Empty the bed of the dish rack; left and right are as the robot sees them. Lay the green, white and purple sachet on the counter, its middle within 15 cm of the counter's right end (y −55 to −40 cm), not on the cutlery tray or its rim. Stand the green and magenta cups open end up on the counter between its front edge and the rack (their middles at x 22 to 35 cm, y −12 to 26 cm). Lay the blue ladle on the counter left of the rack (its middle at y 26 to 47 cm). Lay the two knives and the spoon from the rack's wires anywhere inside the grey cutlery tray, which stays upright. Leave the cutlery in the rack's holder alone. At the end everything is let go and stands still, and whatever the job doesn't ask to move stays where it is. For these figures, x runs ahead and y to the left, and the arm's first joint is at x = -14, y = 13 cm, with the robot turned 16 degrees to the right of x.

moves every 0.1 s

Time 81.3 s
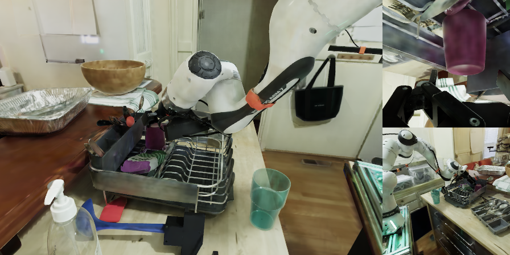C525 R474577416459568561417500445074e588479334

R480529523
R481526520
R485517512
R489510506
R493505502
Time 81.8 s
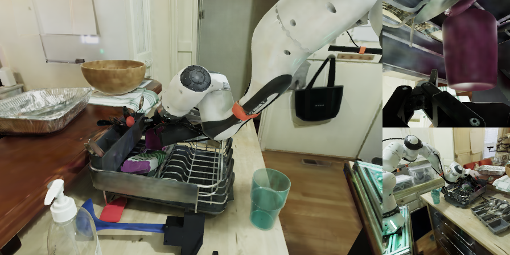C525 R469584422459567562417500445074e582486338

R495502500
R497502499
R498502500
R500501501499499499460
R501500501500499499460
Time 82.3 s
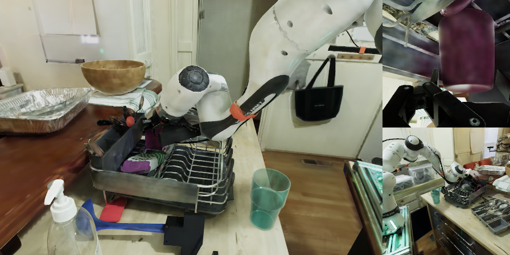C525 R468585422459568561417500444071e582487339

R501500500500500499460
R501499498500500500460
R501499498500500500460
R502499498500500500460
R502499498500500500460
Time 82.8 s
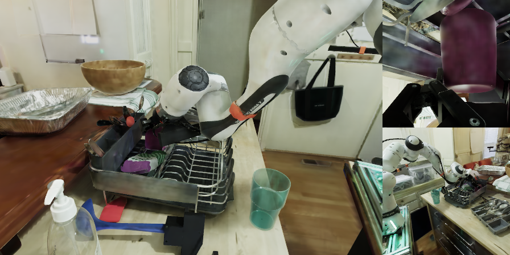C525 R468585422459568560418500443060e582487340

R502499499
R502499499
R502499499
R502499499
R502499499
R502499499
R502499500
R503499500
R502499501
R502499501
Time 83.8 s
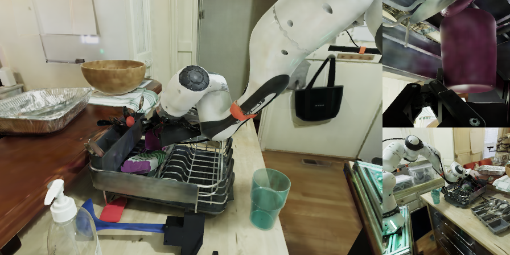C525 R468585422459568560418500443060e582486340

hold
hold
hold
hold
hold
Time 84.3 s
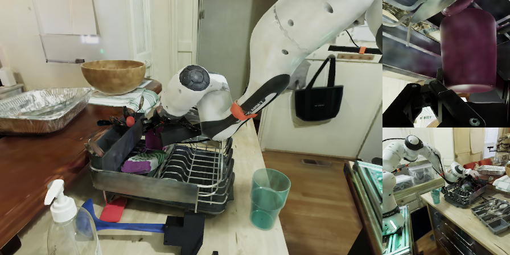C525 R469585422459568560418500443060e583485339

hold
R504483494
R509465488499500500490
R523449484492502498490
R537440482485504496490
R559447483477507493490
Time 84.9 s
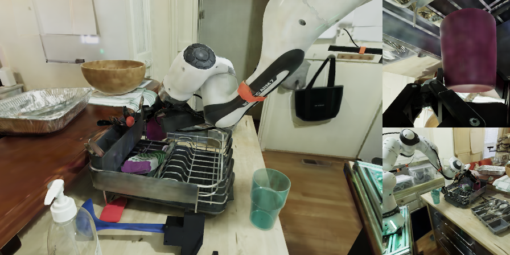C525 R471574420459569559417498445060e587477339

R574456482470509491490
R589473481464509490490
R598483480461509490490
R603489480460509491490
R604492480461509492490
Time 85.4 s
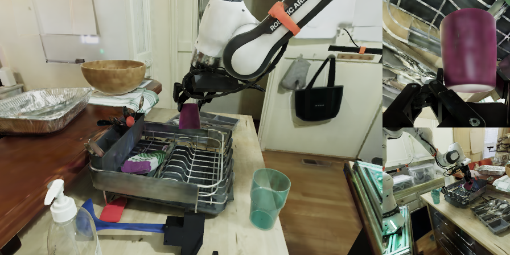C525 R504564417476594526408487462060e613451356

R603492480461509492490
R601492481462510492490
R599492482462510492490
R596491484462511493490
R587498486462512493490
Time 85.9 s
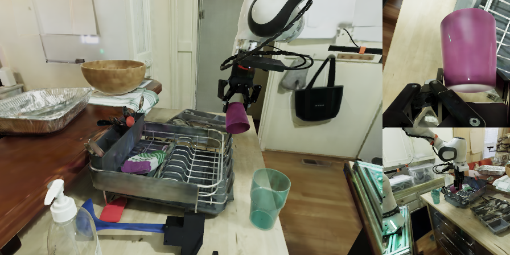C525 R542564411489597480403485482060e633443364

R579504489463513493490
R559522493464513493490
R543538496464513492490
R522560501465512491490
R507579507465511489490
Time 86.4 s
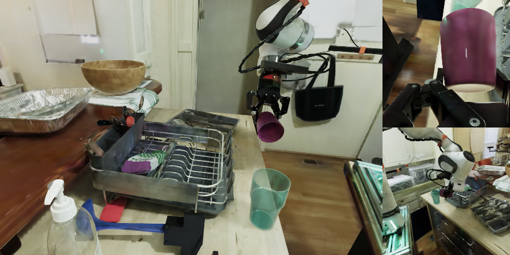C525 R564570405489581442401487502060e633444369

R496589513472508489490
R490594516478505490490
R487590514486502492490
R486583512491501495490
R487561512495500497490
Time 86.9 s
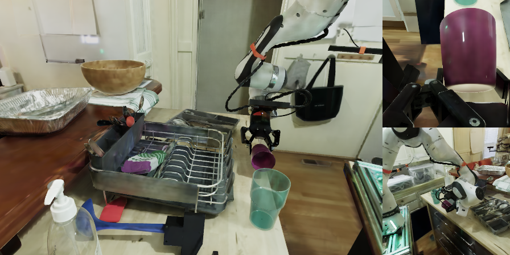C525 R564603406491565424401498511060e603467385

R489542512497500498490
R491523513
R492510512
R493505511
R494505510
